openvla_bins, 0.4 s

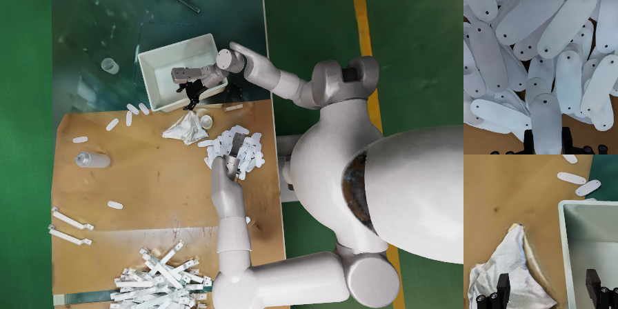R -194 -222 807, -75 32 58, -35 -93 5, 71. L -9 65 918, 0 6 100, 96 27 -2, 26. Camera 994, 0 -7 -100

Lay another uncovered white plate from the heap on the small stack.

128 128 128 128 128 128 255 125 142 128 126 128 122 78
